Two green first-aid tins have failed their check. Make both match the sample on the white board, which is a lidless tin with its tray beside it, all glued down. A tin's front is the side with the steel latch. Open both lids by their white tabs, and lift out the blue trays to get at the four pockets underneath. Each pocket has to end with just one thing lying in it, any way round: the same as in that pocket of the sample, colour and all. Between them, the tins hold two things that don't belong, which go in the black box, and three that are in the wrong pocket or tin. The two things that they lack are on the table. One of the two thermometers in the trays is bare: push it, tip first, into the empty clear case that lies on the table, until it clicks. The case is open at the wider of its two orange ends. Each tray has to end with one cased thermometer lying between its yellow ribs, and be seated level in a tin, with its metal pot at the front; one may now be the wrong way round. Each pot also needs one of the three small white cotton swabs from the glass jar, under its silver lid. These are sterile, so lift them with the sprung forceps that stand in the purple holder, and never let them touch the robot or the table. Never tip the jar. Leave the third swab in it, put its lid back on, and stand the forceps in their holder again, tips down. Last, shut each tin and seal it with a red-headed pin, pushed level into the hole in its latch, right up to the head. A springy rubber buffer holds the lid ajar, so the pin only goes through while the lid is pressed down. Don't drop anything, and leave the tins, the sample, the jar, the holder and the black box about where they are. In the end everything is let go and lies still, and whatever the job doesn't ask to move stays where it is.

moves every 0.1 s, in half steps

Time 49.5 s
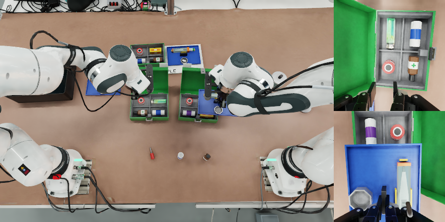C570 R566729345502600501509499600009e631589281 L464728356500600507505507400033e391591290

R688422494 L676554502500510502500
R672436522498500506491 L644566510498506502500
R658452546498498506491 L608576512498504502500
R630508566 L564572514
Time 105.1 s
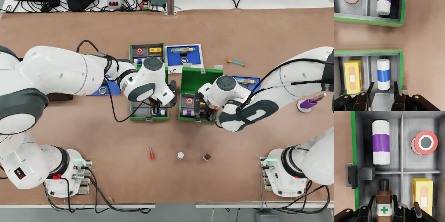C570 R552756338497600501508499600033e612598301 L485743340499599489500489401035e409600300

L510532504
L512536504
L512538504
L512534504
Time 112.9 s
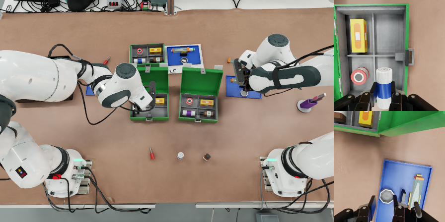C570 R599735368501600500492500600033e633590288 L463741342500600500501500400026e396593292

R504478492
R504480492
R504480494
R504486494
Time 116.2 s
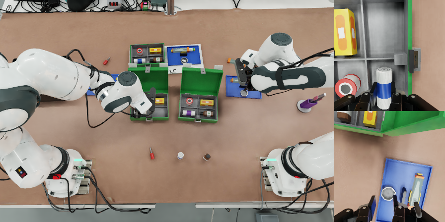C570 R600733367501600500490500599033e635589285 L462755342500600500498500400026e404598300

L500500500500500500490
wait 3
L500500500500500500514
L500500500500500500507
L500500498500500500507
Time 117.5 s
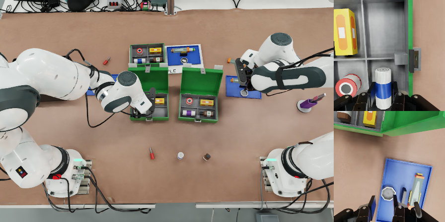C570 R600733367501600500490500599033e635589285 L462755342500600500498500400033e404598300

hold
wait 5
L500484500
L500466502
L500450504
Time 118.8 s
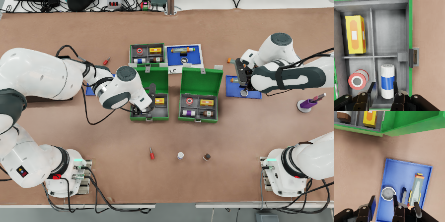C570 R599733367501600500490500600033e635589285 L463745344500600501498501400033e399594296

L570410494494502500500
L620434488492504500500
L656460484488504500500
L678484478486502500500
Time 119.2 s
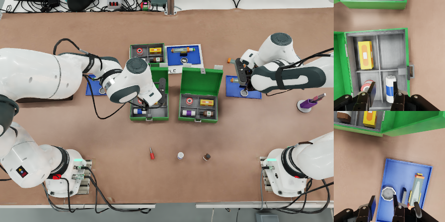C570 R599733367501600500490500600033e635589285 L474735344500600501495501400033e397593293

L692502478484502500500
L696512480482500502500
L696514484482500502500
L694512486484500504500
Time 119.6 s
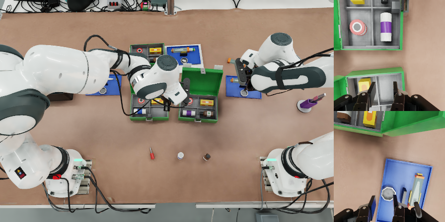C570 R599733367501600500490500600033e635589285 L503734342500600496493496400033e412602301

L692508488484502502500
L656522488488502502500
L622538490490502502500
L574544492492500504500
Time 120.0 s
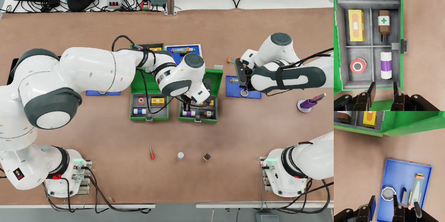C570 R599733367501600500490500600033e635589285 L523736341501600492491492401033e424613307

L540542492494500504500
L520528494
L512514492
L510502492
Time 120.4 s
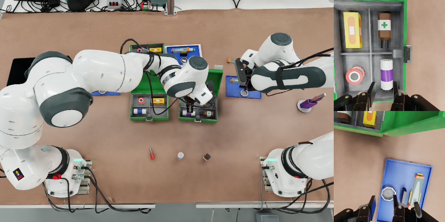C570 R599733367501600500490500600033e635589285 L526743341500599489492489401033e428619309

L508498492
L508498492
L508498492
L508498492
L508498492
L508498492
L508498492
L508500492
L506500494
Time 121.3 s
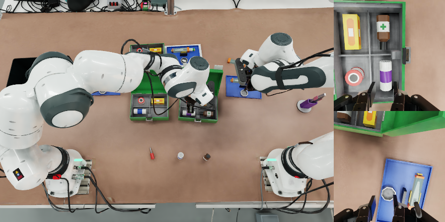C570 R599733367501600500490500600033e635589285 L527742340500599489491489401033e429619309

L504502496
L500502500
hold
hold
hold
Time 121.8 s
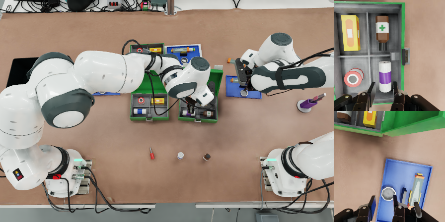C570 R599733367501600500490500600033e635589285 L528743340499599489491489401033e429620309

hold
hold
hold
hold
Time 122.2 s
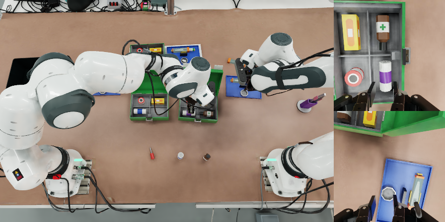C570 R599733367501600500490500600033e635589285 L528743340499599490491490401033e430620309

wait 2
L500506498
L500510498
L500516498
L502520498
L502520498
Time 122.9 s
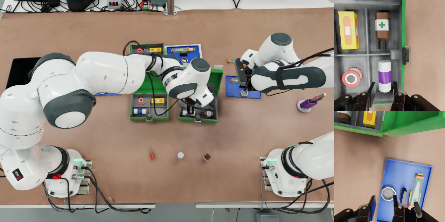C570 R599733367501600500490500600033e635589285 L527745340498599489491489401033e430620309

L504520498
L506520500
L506520500
L506520502
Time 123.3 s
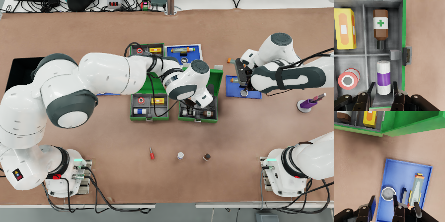C570 R599733367501600500490500600033e635589285 L527747340498599488492488401033e431622309

L506518502
L506518502
L506520502
L506520502
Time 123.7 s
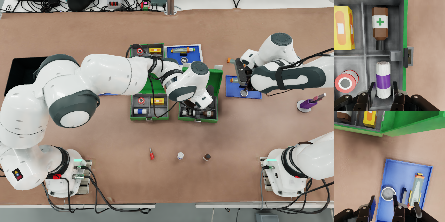C570 R599733367501600500490500600033e635589285 L527750339498599488492488401033e432623310

L506522504
L506520504
L506520504
L508518504
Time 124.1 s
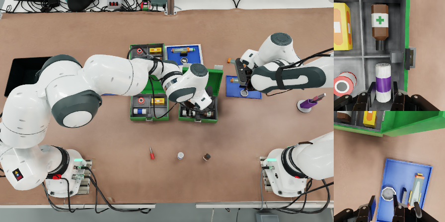C570 R599733367501600500490500600033e635589285 L527753339498599488492488401033e432624310

L508520504
L506520504
L506520506
L506514506
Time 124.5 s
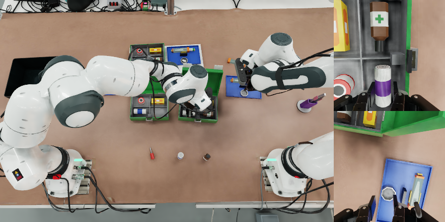C570 R599733367501600500490500600033e635589285 L527756339498599488492487401033e433626311

L506508506
L506502506
L506500506
L502500506
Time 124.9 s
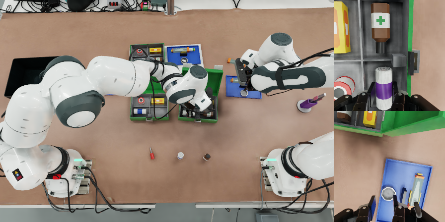C570 R599733367501600500490500600033e635589285 L527756339499599488492488401033e433626311

hold
hold
hold
L498500502504500500466
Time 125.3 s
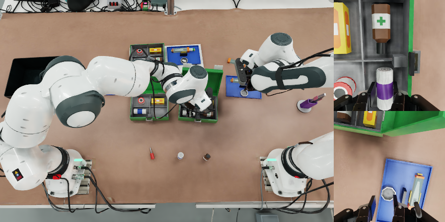C570 R599733367501600500490500600033e635589285 L528756340499599489492489401033e433626311

L498500502502500500466
L498502500502500500467
L498502498500500500473
L496502498500500500473
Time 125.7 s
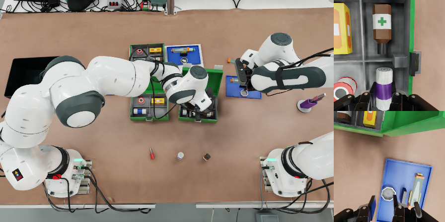C570 R599733367501600500490500600033e635589285 L528756340499599489492489401027e433626311

L496502498500500500473
L496500498
L496502498
L496502498
L496502498
L496500498
L496502498
L496502498
L496502498
L496502498
L496500498
L496500498
L496502498
L496502498
L496500498
L496500498
L496500498
L496502498
L496500498
L496500498
L496502498
L496502498
L496502498
L496500498
L496502498
L496502498
L496502498
L496500498
L496500498
hold
R500500502500500500516 L496484500
R500500502500500500516 L498466500
R500500500500500500515 L498450502
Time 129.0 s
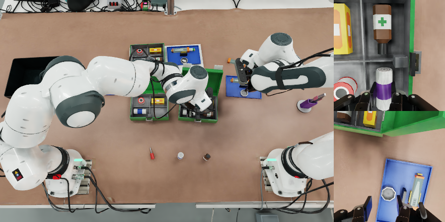C570 R599733367501600500490500600046e635589285 L528756340499599490492490401027e433626311

R500500500 L496432502
L494414502
L492402500
L454400508
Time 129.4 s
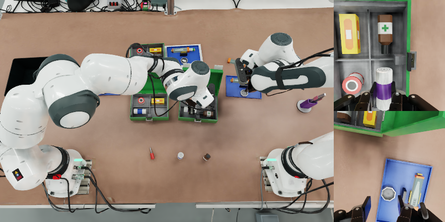C570 R599733367501600500490500600050e635589285 L529746341500600491491491401027e430621310

L418404518498498502490
R464504458496478514500 L370422528
R430506414490458528500 L332438532498498502490
R404508376488440538500 L312450530
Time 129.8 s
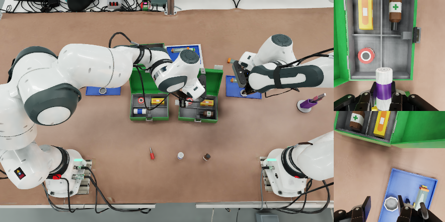C570 R595733364494600497482502598050e635589285 L517738347498600492494492400027e423613309

R398506352488434542500 L308456526498500498490
R394498348486432544500 L312456520
R392492350482430544500 L318456518498498496490
R386488356476430542500 L322454518
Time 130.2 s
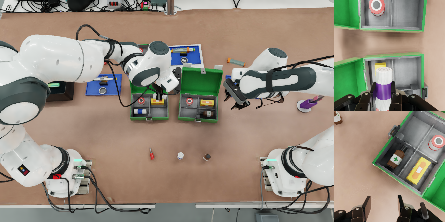C570 R575737341475595481444502583050e634589284 L486734355497600494496493400027e406601304

R382488358472428540500 L324454520
R374492370466428536500 L326454522500498494490
R366498384460428530500 L328454524500498494490
R358508398456428524500 L332456524500498492490
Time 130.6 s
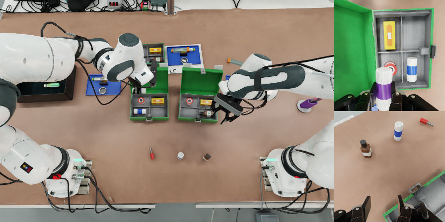C570 R556734320469584455418500557050e628591287 L460730362496600494497494400027e394594297

R352518406454426520500 L334456524500498492490
R344526414452426516500 L336464526500498492490
R340528416450426510500 L336470526500498492490
R360526434456438506500 L340476528502500492490
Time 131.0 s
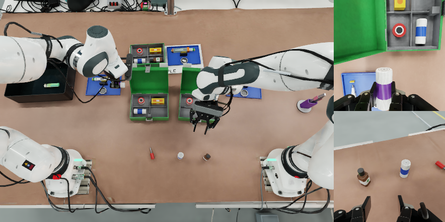C570 R534735305483568428403500523050e607600299 L433727368496600495500495400027e384590290

R386524452464448502500 L340480530502500492490
R412518466472456500500 L340482532502500492490
R432506474474458498500 L338482534504500494490
R448510468480462498500 L338482536504500496490
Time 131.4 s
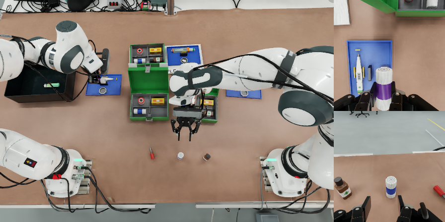C570 R518738297497555416400499503050e590614307 L408727374499600495502495400027e378589287

R460518462484466496500e448576540 L338482538
R482524466490474496500e468554530 L338482540504502498490
R500522474494482494500 L338484542506502498490
R514510490496490494500 L336484544506502498490
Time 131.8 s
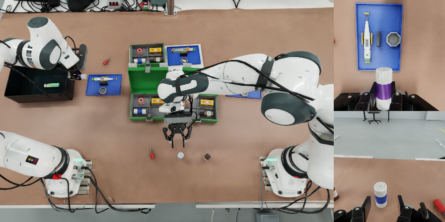C570 R512743290505550413400497493050e583623310 L382726380499600497504497400027e373589286

R520502502500494494500 L336484546
R520494508502494494500 L336484552504502498490
R518492510502494494500 L334486558
R518492508502494494500e516496518 L332494564502502500490
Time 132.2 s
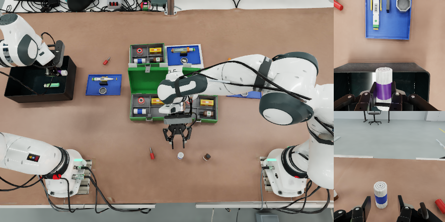C570 R512744290505549413400498493050e583624311 L357725385499600500505500400027e370589288

R518492508502494494500e516496520 L332500566502500500490
R518492508502496494500 L350534564
R518496510504496494500 L366566560
R518498510504496492500 L412610548
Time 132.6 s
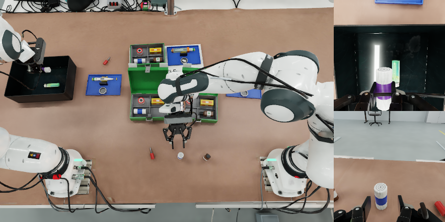C570 R512743290505548413400496492050e584624313 L334729390499600501506501400027e369593299

R518500508504496492500 L450644538
R518500506504496492500 L480640530
R518500508504496492500 L498624526
R518500508504496492500 L500584526
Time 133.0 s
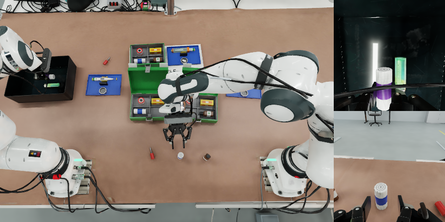C570 R512743290505548413400497492050e584624313 L330748391498600500506500400027e370600316

R518498508504496492500 L498550526
R518498508504496492500e516496518 L496524524504502494490
R516498508504496492500e518496520 L498510522504500494490
R516498510504496492500 L498502520504500494490
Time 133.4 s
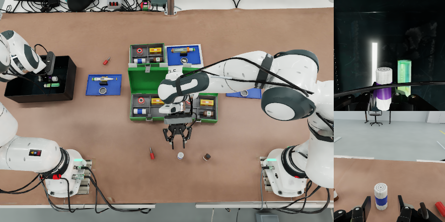C570 R512743289506548413400496492050e584624314 L330756392497600499506499400027e370604322

R518498510504496492500 L500500518504502494490
R518500510506496492500 L502500518504502494490
R518500508506496492500 L502500518504502494490
R516500508506496492500 L502500518504502494490
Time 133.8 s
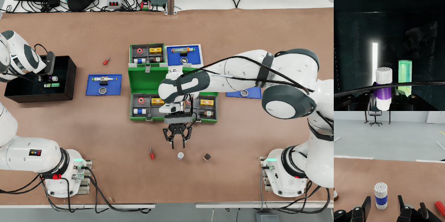C570 R512743290505548412400496492050e585624315 L330756393497600499506499400027e369604322

R518500506506496492500 L500502516504502494490
R518500508506496492500 L500502516502502494490
R518498508506496492500e514496512 L500500516502502494490
R518498508504496492500e514496514 L500500516502502494490
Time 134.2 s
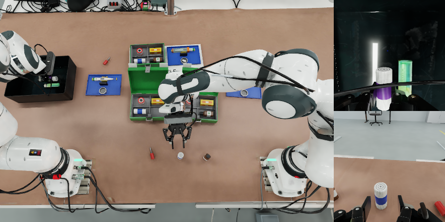C570 R512743290506548413400496491050e585624315 L330756393497600499506500400027e369604322

R518498508504498492500 L500500516502502494490
R520500508504498492500 L502500516502502494490
R520500508506496490500 L502500516502502494490
R520500506506496490500 L502498516502502494490
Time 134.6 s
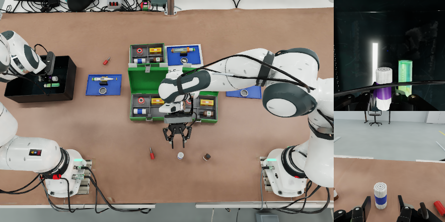C570 R512743290505548413400496492050e585624316 L330756393497600499506500400027e369604323

R520500504506496490500 L502498516502502494490
R520500506504496492500 L500498516502502494490
R520500506504496492500 L500498516502502494490
R520500508504496492500 L502498516502502494490
R520500508506496492500 L502500514502502494490
R520500508506496492500 L502500514502502494490
R520500508506496492500 L502500514502502494490
R520498508504496492500 L502500514502502494490
R520498506504496492500 L502498514502502494490
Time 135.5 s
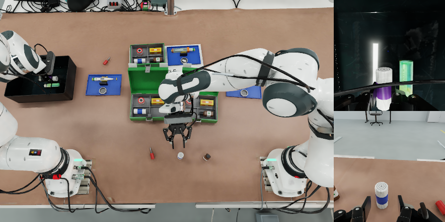C570 R512743290506549413400497491050e585624316 L330756393498600500506500400027e369604323

R516496506504498494500 L500498512
R514496504504498494500 L500500508
R514498504504498494500 L502500506
R514498504504498494500 L504500504
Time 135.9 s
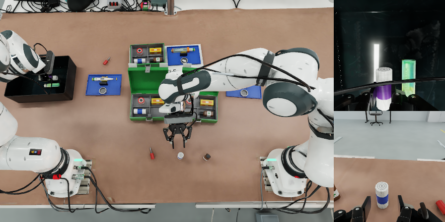C570 R512743290506549413400497491050e586624316 L329756394499600501505501400027e369605323

R514498504504498494500 L504500504
R514498504504498494500 L502498504
R514498504504498494500 L502498504
R512496504 L502498504
R508494502 L504498502
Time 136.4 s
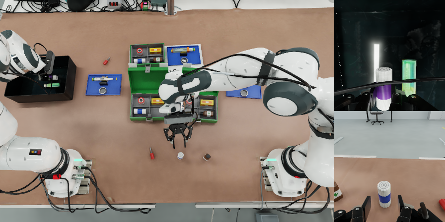C570 R514744291508550414400500491050e586624316 L329756394499600501505501400027e369605323

R506494502 L504500502
R504494500
R504496500
R504496500
R504496500 L500498500500500498514
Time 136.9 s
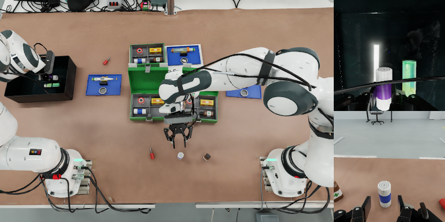C570 R514744291508550414400500491050e586624316 L330756395499600501505501400027e369605323

R504496500 L498496498500500498512
R504496500 L498496498500500500512
R504496500 L498496498500500500507
R504494500 L500496498
